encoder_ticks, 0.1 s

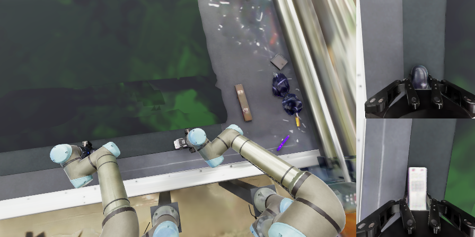R joints 121 -63 106 -133 -90 116, 419 110 15, 0 1 -100, 99 11 0, 56. L joints 118 -66 110 -134 -90 118, 428 682 16, 0 0 -100, 100 0 0, 49. Camera 372 266 1057, 19 -11 -98, -14 -99 8
3430,1330,3258,531,1024,3365,56,3386,1300,3298,519,1023,3392,49

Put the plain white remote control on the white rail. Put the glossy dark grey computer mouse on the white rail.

3430,1329,3259,529,1024,3365,15,3385,1300,3298,519,1024,3391,9
